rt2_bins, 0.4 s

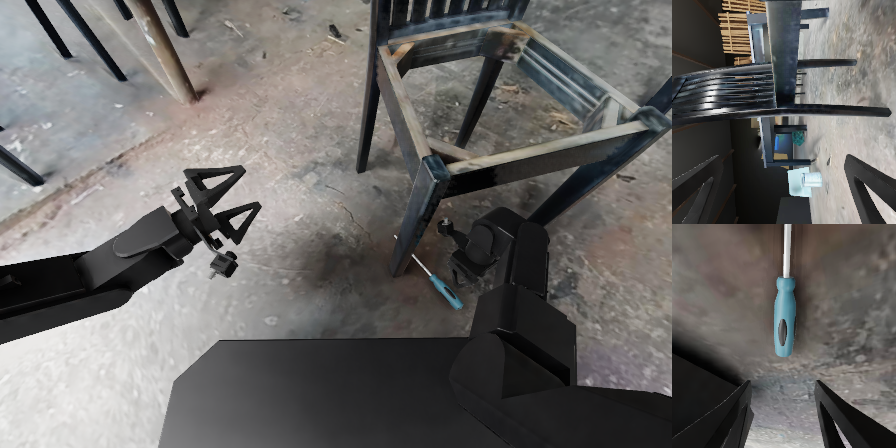R 450 -247 111, -24 5 -97, 54 -82 -17, 49. L 503 181 386, 62 -78 0, 1 1 -100, 93. Base. Camera 218 27 768, 50 2 -86, -1 -100 -3

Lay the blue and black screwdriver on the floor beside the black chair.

1 128 128 128 128 128 128 128 128 128 128 128 128 128 16 128 128 128
